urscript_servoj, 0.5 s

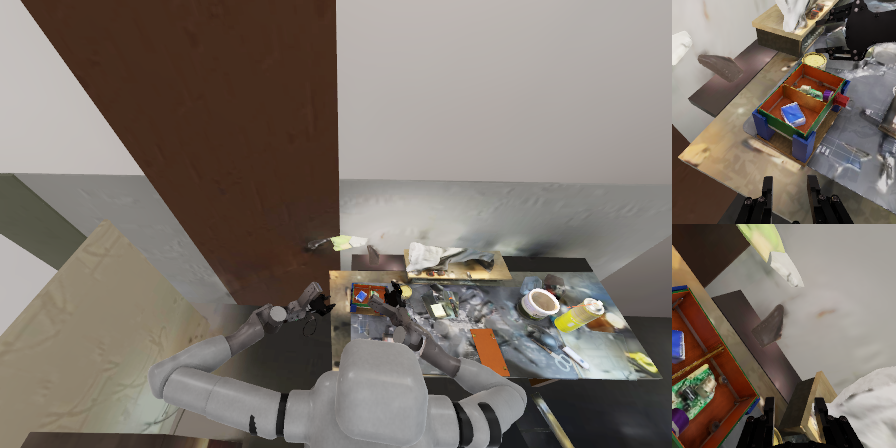R joints 22 47 -58 -121 7 52 -25, 487 -134 153, 93 11 -35, 35 -53 77, 37. L joints -75 77 104 -121 -64 7 -9, 407 121 159, 48 -72 -50, -84 -54 -2, 32. Camera -63 66 1197, 65 3 -76, 4 -100 -1
servoj([0.3889, 0.8235, -1.0136, -2.1077, 0.1166, 0.9142, -0.4346]) # right
rq_move(120) # right
servoj([-1.3064, 1.3509, 1.8141, -2.1126, -1.1191, 0.1256, -0.1514]) # left
rq_move(140) # left

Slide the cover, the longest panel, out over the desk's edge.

servoj([-0.0530, 1.0262, -0.1780, -2.2048, 0.8119, 0.9844, -0.2563]) # right
rq_move(95) # right
servoj([-1.3110, 1.3567, 1.8095, -2.1031, -1.1460, 0.1328, -0.1726]) # left
rq_move(138) # left
